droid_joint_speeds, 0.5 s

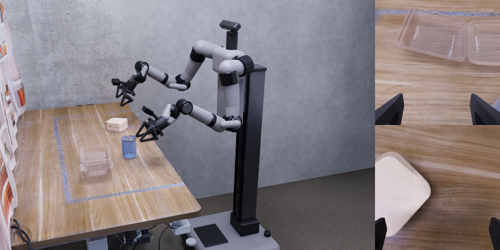R joints -15 26 1 -118 35 90 19, 581 -286 151, 56 -19 -81, 8 -96 28, 89. L joints 8 11 12 -131 10 60 -2, 596 279 140, 88 6 -47, 6 -100 0, 58. Torso joints 699. Base. Camera 946 1877 791, -32 -88 -34, -94 34 0

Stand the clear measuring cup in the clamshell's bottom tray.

[0.00, 0.00, 0.00, 0.00, 0.00, 0.00, 0.00, 0.01, 0.06, 0.00, -0.10, -0.11, 0.00, 0.02, 0.00, 0.00, 0.000, 0.000, 0.000, 0.000]
